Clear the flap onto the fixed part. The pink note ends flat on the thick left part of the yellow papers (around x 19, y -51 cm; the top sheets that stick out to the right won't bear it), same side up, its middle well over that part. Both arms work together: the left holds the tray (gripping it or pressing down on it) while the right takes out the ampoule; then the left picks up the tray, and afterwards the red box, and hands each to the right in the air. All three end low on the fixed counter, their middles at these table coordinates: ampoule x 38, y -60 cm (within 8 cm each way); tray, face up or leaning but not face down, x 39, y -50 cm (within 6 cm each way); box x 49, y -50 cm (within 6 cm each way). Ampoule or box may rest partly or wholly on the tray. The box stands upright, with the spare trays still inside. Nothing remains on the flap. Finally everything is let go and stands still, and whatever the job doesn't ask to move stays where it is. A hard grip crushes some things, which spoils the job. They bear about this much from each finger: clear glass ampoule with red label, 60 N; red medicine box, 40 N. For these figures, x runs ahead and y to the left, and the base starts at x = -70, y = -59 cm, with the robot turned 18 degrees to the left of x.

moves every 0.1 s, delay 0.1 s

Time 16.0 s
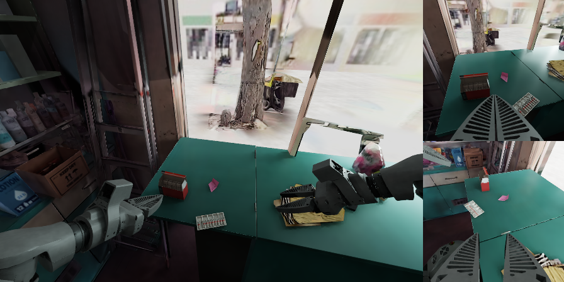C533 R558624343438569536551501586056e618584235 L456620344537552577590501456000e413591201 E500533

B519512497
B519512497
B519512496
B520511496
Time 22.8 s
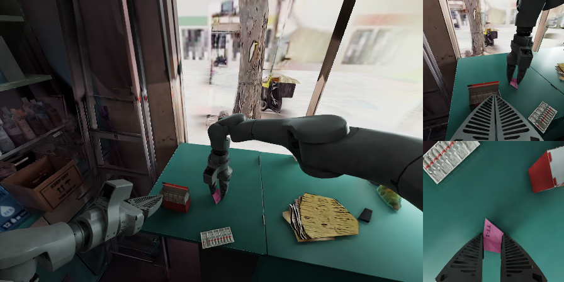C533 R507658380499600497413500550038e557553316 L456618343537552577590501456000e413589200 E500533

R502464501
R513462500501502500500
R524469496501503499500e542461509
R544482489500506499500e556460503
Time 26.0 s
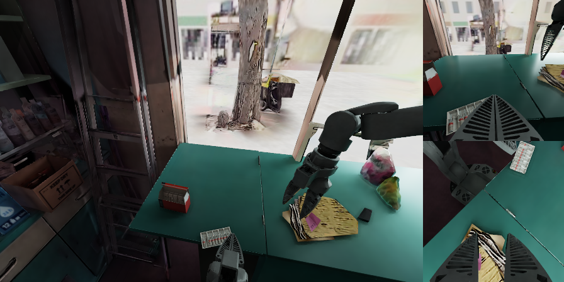C533 R567635345478597491449496586060e625524282 L516649328521536591597503477000e437593194 E500533

R436499496493508511500 L497508505
R438499497494508511500 L496502501
R438499497494508511500 L496503500
R437499496494508511500 L496503500
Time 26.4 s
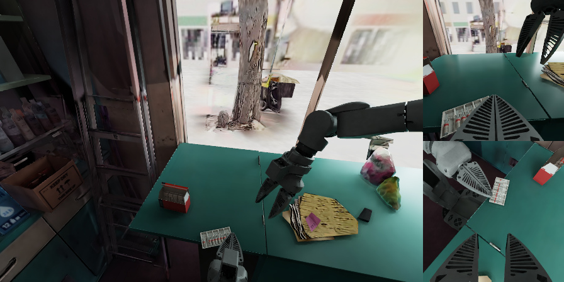C533 R540633344460590486460496591060e620526290 L516650329521536591597502477000e438595196 E500533

R438500496494509511500 L496502500
R438500495493508511500e488522514 L497502500
R437500494493508511500e487526514 L498501500
R441507490492509511500
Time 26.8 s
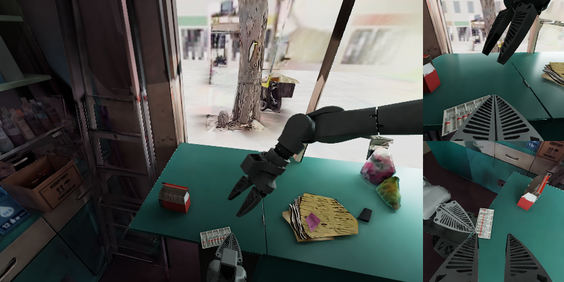C533 R513630344443581486472497596060e615531296 L516650329520536591597502478000e438595196 E500533

R444509489493508511500
R458518485496505507500
R471526481498502503500
R479533474
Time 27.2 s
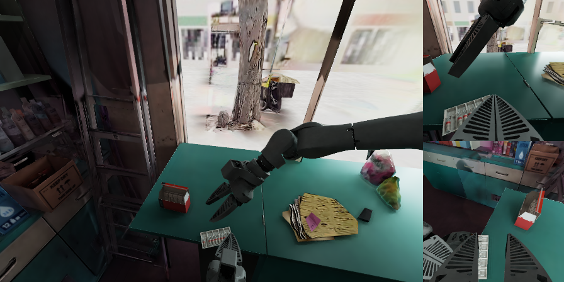C533 R495636340433573487480500598060e611540299 L516650329520536591598502478000e438595196 E500533

R485539471
R493527479e497519498
R497510490e499511498
R501503498
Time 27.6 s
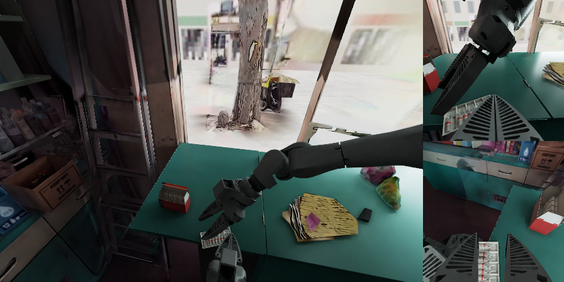C533 R491645333433573486480501598060e610545299 L515650329520536591598502478000e438595196 E500533

R502502498
hold
hold
hold
hold
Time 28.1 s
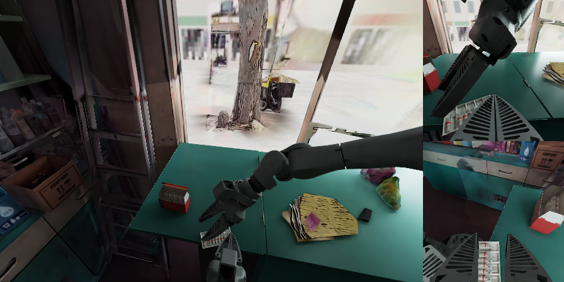C533 R492646332433573486480501598060e610546299 L515650329520536591598502478000e438595196 E500533

hold
R499507500 L499509500
R499514500 L499518500500499500500
R498517500500499500500 L500516501
R497517500 L500510502
R498511500 L500506502
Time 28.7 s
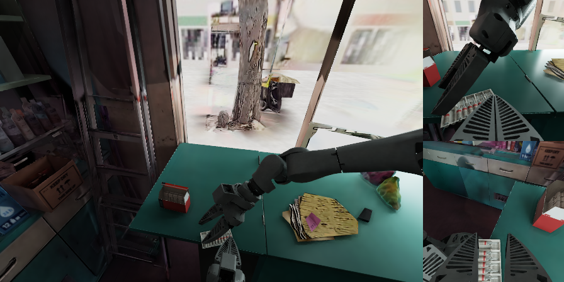C533 R491651332434573485479501598060e609548299 L515656329519536591598502479000e438596198 E500533

R499505500 L501506501
L501504501
L500503500
L500503499
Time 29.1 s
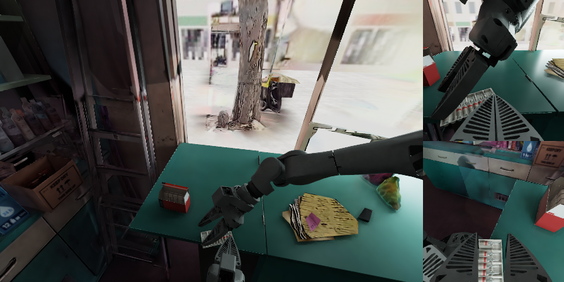C533 R491652332434573485479501598060e608549300 L515656330519535592598502479000e438597198 E500533

L500503499
L500503500
L500503500
L500503499
L500503499
L500503500
L500502500
L500502499
L500502499
L500502499
R500504502 L500502499
R499508503 L500502499
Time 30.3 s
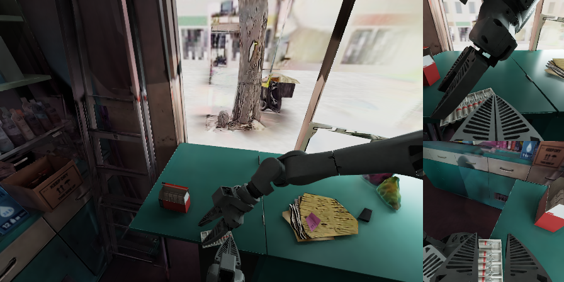C533 R491653332433573485479501598060e607550300 L515657330519535592598502479000e438597198 E500533

R499509501 L500502499
R499507500 L500502499
R498503505 L500502499
R498502509 L500502499
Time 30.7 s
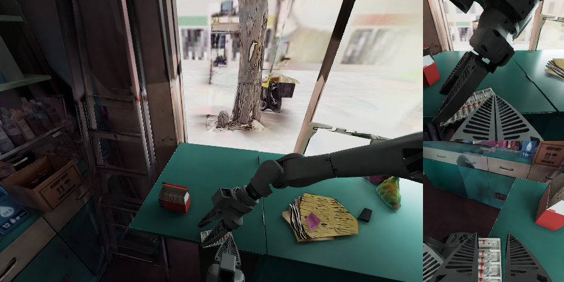C533 R490655333433573485479501598061e606551300 L515657330519535592598502479000e438597198 E500533

R499501512 L501502499
R499502513 L501502499
R499502512 L501503499
R499502512 L501503499
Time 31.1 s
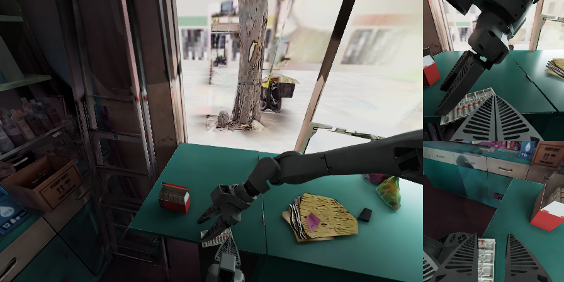C533 R489655337433573485478501598061e604552302 L515657330519535592598502479000e438597198 E500533

R499502513 L501502499
R499502513 L501502499
R500496506 L501502500
R501490501499501499500 L501502499
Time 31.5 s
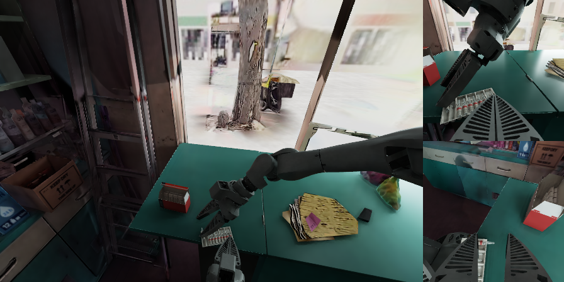C533 R489655341433573485479500598061e602552304 L515657330519535592598502479000e438597198 E500533

R503489492493501498500 L501502499
R504490485488500497500 L501502499
R502494492492500498500 L501502499
R500497500e500504500 L501502499
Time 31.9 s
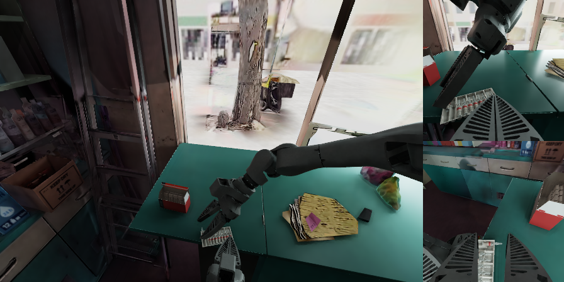C533 R490652337435573478479511597061e601551304 L515657330519535592598502479000e438597198 E500533

Re502504498 L501502499
R502502498 L501502499
R502501498 L501502500
L500502500
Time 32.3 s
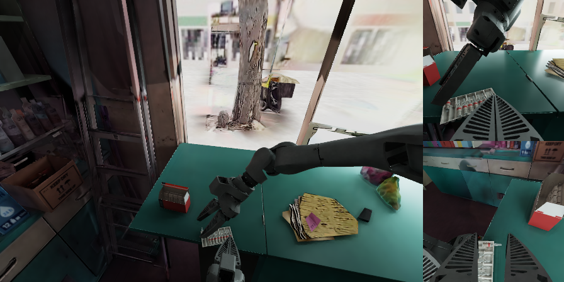C533 R490651337435573478479511597061e601552304 L515657330519535592598502479000e438597198 E500533

L500502499
L501502499
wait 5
R499507500
R499514499501500501500
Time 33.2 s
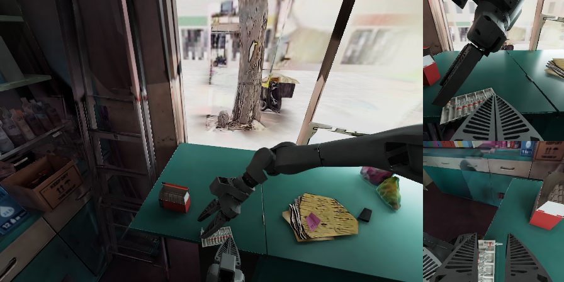C533 R490652337435573477479512597061e601552304 L515657330519535592598502479000e438597198 E500533

R499515500
R499512500
R500508501500500500495
R500504501500500500495
